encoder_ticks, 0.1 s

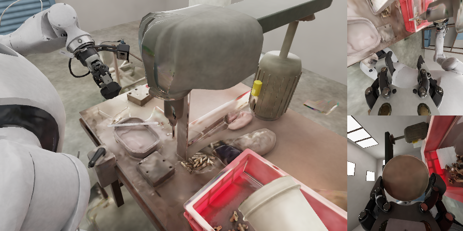R joints -134 -45 143 -87 71 0 67, 298 -528 236, 88 48 4, -7 20 -98, 112. L joints 39 -36 -54 -128 -30 38 -61, 305 45 294, 3 -78 -63, -28 -61 74, 62. Camera 13 -484 687, 55 53 -64, 69 -72 0
529,1533,3672,1054,2852,2050,2813,112,2489,1644,1436,595,1708,2477,1352,62

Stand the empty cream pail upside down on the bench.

558,1601,3645,1079,2792,1997,2798,101,2489,1644,1436,595,1708,2477,1352,62
